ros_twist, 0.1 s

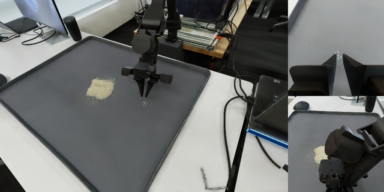R 502 135 49, 54 14 -83, 26 -96 1, 13. Camera 791 367 457, -51 -42 -75, -56 82 -7

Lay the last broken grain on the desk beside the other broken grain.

twist: {linear: {x: 0.003, y: 0.003, z: -0.002}, angular: {x: 0.00, y: 0.00, z: 0.00}}
gripper: {position: 0.014}
